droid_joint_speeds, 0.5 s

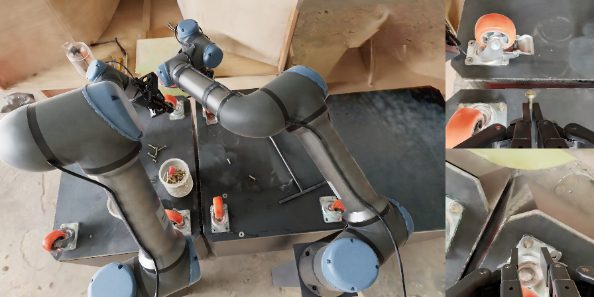R joints -57 -154 -47 -77 91 2, 748 45 57, -14 -7 -99, 50 -87 -1, 25. L joints -73 -123 -102 -57 55 110, 618 174 132, 0 -60 -80, -100 -1 1, 5. Camera -16 11 1074, 43 -3 -90, -10 -100 -2

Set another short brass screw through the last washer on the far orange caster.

[-0.02, 0.08, -0.18, 0.22, 0.21, 0.14, 0.72, 0.00, 0.00, 0.00, 0.00, 0.00, 0.00, 1.00]
